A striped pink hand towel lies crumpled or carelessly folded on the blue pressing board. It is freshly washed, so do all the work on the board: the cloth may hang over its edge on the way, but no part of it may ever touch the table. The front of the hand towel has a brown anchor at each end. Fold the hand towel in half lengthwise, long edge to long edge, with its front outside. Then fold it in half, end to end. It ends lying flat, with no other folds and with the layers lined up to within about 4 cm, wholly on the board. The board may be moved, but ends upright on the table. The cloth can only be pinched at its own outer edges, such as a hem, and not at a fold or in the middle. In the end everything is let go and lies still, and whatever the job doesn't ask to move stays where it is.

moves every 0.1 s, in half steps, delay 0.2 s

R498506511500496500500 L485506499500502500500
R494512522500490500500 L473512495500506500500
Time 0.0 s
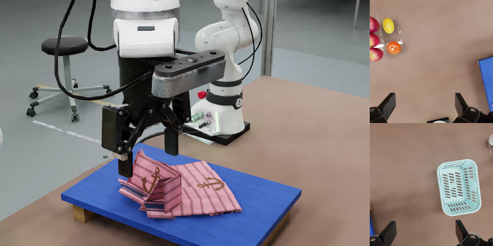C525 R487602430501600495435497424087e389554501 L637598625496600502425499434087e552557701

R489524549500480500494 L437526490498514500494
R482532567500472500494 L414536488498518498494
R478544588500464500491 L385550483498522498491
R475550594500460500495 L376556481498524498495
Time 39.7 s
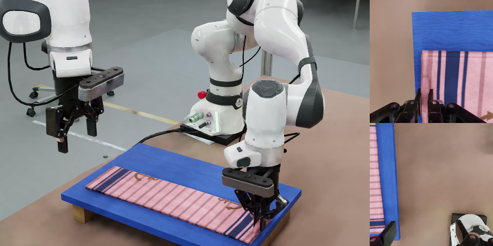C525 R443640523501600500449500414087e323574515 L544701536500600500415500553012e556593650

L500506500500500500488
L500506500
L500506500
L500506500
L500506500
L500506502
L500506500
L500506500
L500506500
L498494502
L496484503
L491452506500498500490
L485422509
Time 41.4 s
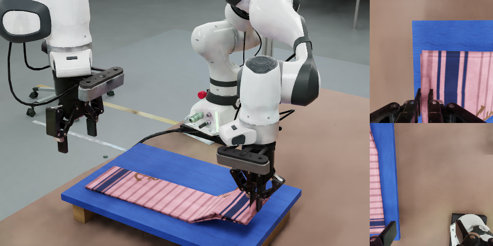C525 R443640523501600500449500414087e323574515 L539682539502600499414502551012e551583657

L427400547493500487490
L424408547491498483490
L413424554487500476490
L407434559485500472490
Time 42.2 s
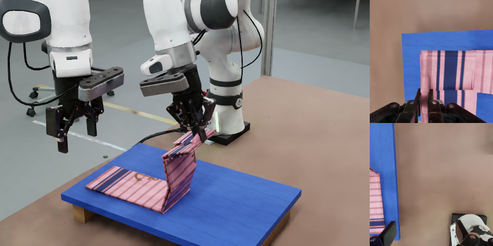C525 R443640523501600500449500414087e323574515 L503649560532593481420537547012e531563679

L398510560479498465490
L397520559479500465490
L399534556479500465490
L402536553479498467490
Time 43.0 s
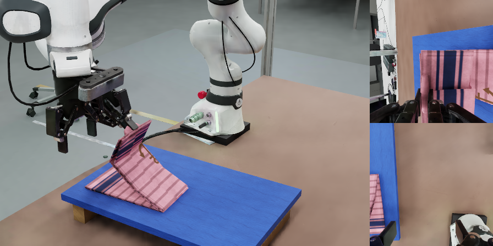C525 R443640523501600500449500414087e323574515 L462662586570558459450581530012e506574673

L435564531488498480490
L439560530490498481490
L450552524491498487490
L457548520492498489490
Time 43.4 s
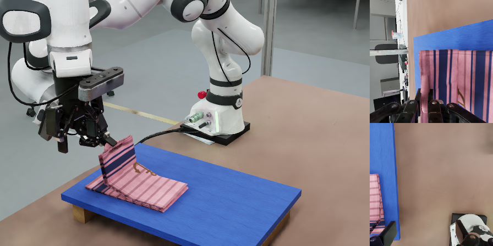C525 R443640523501600500449500414087e323574515 L448677593578542454464591522012e489590667

L470540514495498493490
L476532511497498494490
L485520505
L492510502500500498490
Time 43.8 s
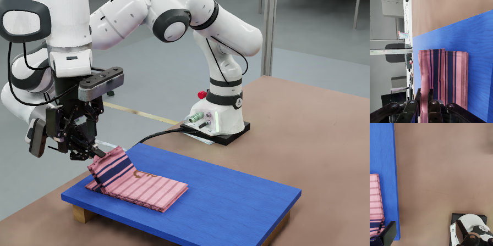C525 R443640523501600500449500414087e323574515 L441687597581536453469593518012e480602667

L498502498500500498520
L498500500500500498520
L498498500500498500520
L498494498500498500511
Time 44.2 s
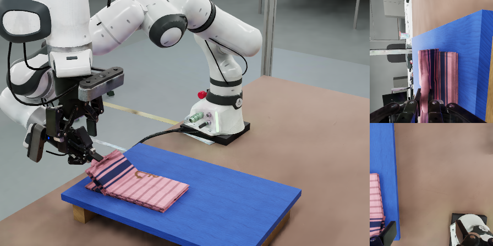C525 R443640523501600500449500414087e323574515 L440689598581534452471594518026e477605668

L500494498
hold
hold
hold
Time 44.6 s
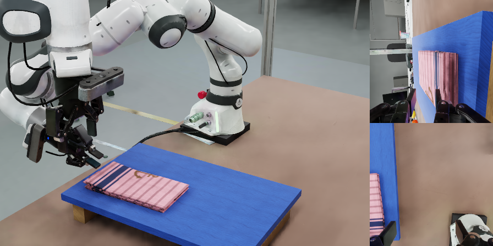C525 R443640523501600500449500414087e323574515 L440689597581534453471594517032e477605668

hold
hold
L493500505
L485502509
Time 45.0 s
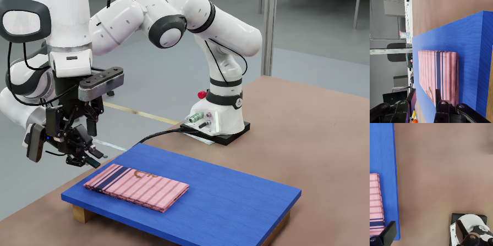C525 R443640523501600500449500414087e323574515 L440689598581534453470594517032e477605668

L471498518
L459496522500500502500
L452474528503500507522
L454454527506500511522
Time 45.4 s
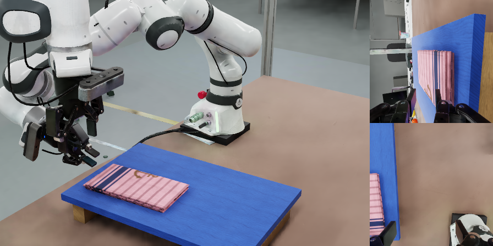C525 R443640523501600500449500414087e323574515 L435688601581535453470594517032e475606670

L465432521509500513540
L474428515509500513533
L486448511506500511532
L493468505505500507523
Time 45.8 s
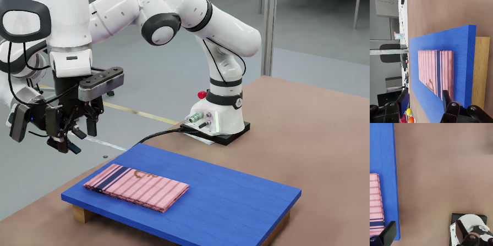C525 R443640523501600500449500414087e323574515 L426674606577545455461589522068e474602673

L500492502502500502514
hold
hold
hold
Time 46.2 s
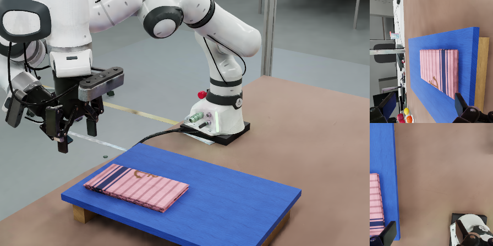C525 R443640523501600500449500414087e323574515 L425672606576547456460588524087e476599674

hold
hold
hold
hold
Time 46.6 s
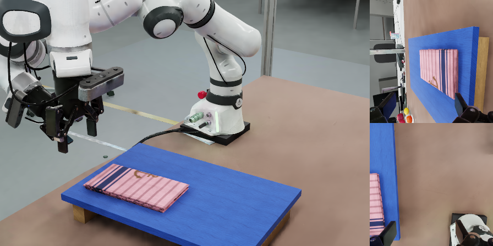C525 R443640523501600500449500414087e323574515 L425672606576547456460588524087e476599674

hold
hold
hold
hold
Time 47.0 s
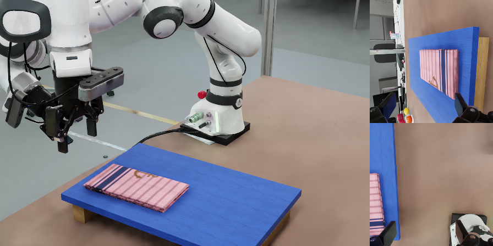C525 R443640523501600500449500414087e323574515 L425672606576547455459588524087e476599674

hold
hold
hold
hold
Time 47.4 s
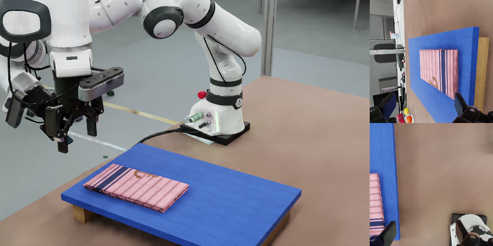C525 R443640523501600500449500414087e323574515 L425672606576547455460588524087e476599674

done
